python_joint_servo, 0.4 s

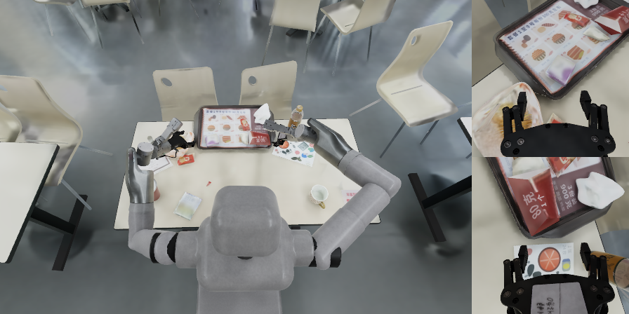R joints 95 48 -110 -88 48 30 25, 569 -166 136, 48 34 -81, 87 -30 39, 69. L joints -15 33 -4 -101 -1 48 -59, 523 257 171, 67 -50 -55, -62 -78 -4, 70. Camera -111 24 1198, 46 1 -89, 2 -100 1
right.servo_j([1.664, 0.842, -1.923, -1.531, 0.832, 0.515, 0.431])
right.gripper.move(0.069)
left.servo_j([-0.259, 0.572, -0.074, -1.768, -0.023, 0.839, -1.023])
left.gripper.move(0.070)

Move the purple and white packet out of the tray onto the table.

right.servo_j([1.721, 0.963, -1.855, -1.643, 0.953, 0.653, 0.431])
left.servo_j([-0.426, 0.588, 0.123, -1.578, 0.031, 0.766, -1.087])
